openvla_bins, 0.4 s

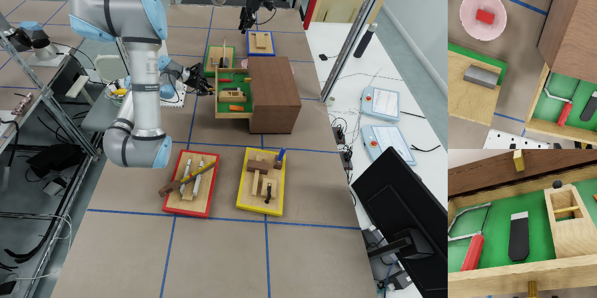R -74 -326 1278, 68 24 69, 1 94 -34, 37. L 98 -640 1233, -36 63 69, 29 78 -56, 42. Camera 1006, 1 -57 -82

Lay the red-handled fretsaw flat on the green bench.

120 123 116 128 128 128 106 128 128 128 128 128 128 121
